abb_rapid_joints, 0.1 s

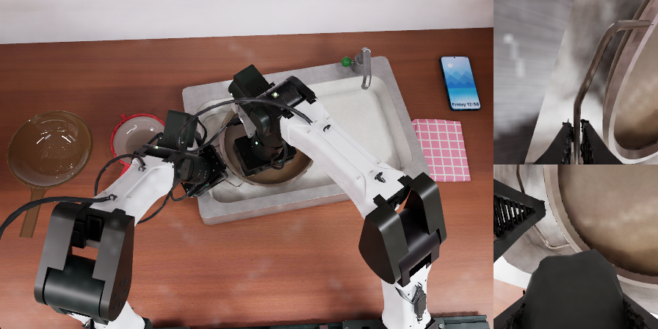R joints 34 119 106 -73 -10 13, 330 9 136, -3 18 -98, 37 -91 -18, 47. L joints -16 104 59 -24 25 -48, 346 82 50, 20 -50 -85, 42 -74 53, 4. Camera 19 34 909, 38 -1 -93, -4 -100 -1
T_ROB_R: MoveAbsJ [34.5,119.0,105.8,-72.8,-9.7,12.5], vmax, fine, tool0;
T_ROB_R: g_MoveTo 47.3;
T_ROB_L: MoveAbsJ [-15.8,103.6,58.5,-24.2,25.1,-48.2], vmax, fine, tool0;
T_ROB_L: g_MoveTo 3.9;

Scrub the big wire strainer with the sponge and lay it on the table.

T_ROB_R: MoveAbsJ [34.3,117.9,106.4,-73.0,-10.5,11.9], vmax, fine, tool0;
T_ROB_R: g_MoveTo 5.6;
T_ROB_L: MoveAbsJ [-15.8,103.6,58.5,-24.2,25.1,-48.1], vmax, fine, tool0;
T_ROB_L: g_MoveTo 0.0;
